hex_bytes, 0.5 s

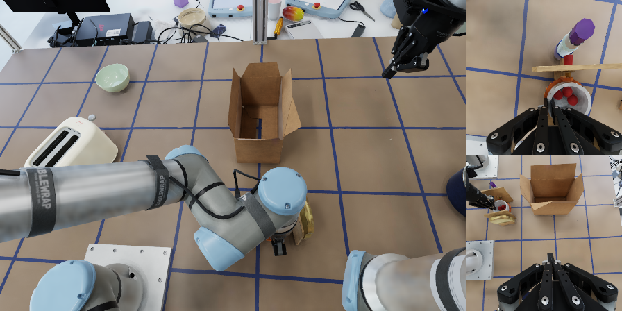R 326 464 467, -26 97 2, 8 0 100, 0. L 50 699 157, 1 100 0, -9 0 100, 8. Camera 775, -7 87 49, 100 8 0

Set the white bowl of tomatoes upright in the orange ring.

800800800800800800FFF800800826800800800FFF
